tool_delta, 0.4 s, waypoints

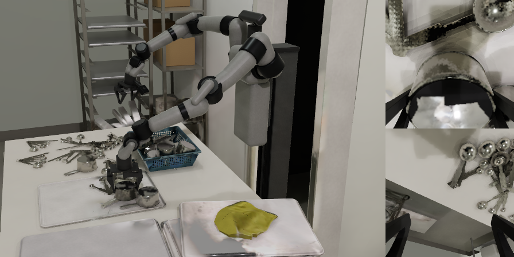R -321 632 2142, -22 96 14, -57 -1 -82, 89. L -250 799 1532, 0 100 0, 98 0 18, 81. Camera 840, 0 34 94, 100 0 0

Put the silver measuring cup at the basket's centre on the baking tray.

R500500500500500500501 L500500501500500500509
